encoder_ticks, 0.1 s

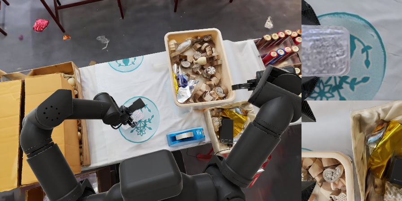R joints 50 -146 32 -80 36 -14 -41, 405 -556 129, 23 15 -96, 4 98 17, 108. L joints 66 163 37 -115 117 26 22, 359 65 45, 16 -14 -98, -89 -45 -8, 90. Camera 142 -19 1119, 26 -4 -96, -16 -99 0
2621,383,2410,1141,2453,1888,1584,108,2795,3903,2473,740,3377,2348,2302,90

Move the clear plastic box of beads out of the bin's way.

2621,383,2410,1141,2453,1888,1584,108,2785,3931,2508,591,3351,2333,2379,49
